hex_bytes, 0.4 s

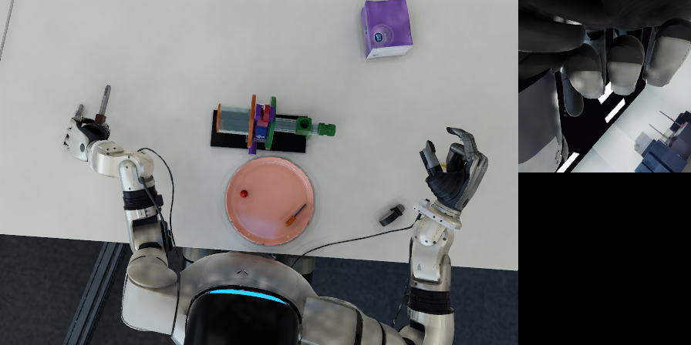R 288 630 132, -45 20 87, -70 53 -48, 28, tips -12 -77 125, -13 -117 124, -1 -82 78, 13 -84 74, 29 -88 66. L -344 844 210, 14 68 72, -98 0 18, 15, tips 22 77 131, 19 104 130, 20 80 83, 32 82 74, 44 86 63. Camera 899, 0 99 12, 100 0 0

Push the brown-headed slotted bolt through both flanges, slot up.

800800800800800800A3C8008008008008008008008008008008008008008008006966237BEA2A70AA78FFF800800800800800800800800800800800800800800800
